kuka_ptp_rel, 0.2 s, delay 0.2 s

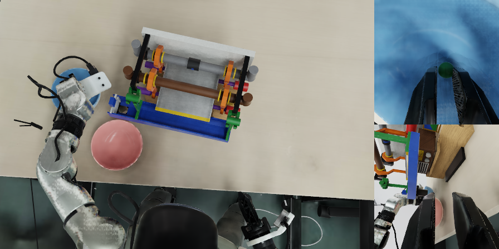R joints 55 -18 -14 -44 93 35 23, 142 -124 102, 87 47 -12, 0 -24 -97, 17. L joints -73 60 -76 42 -17 40 -49, 357 327 23, 25 20 -95, -74 -59 -32, 15. Camera 77 -5 940, 26 3 -97, 13 -99 0

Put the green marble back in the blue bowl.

R: GRIP(17.3)
L: PTP_REL {A1 0.17, A2 0.18, A3 0.01, A4 -0.61, A5 -0.09, A6 0.38, A7 0.29}
L: GRIP(27.7)
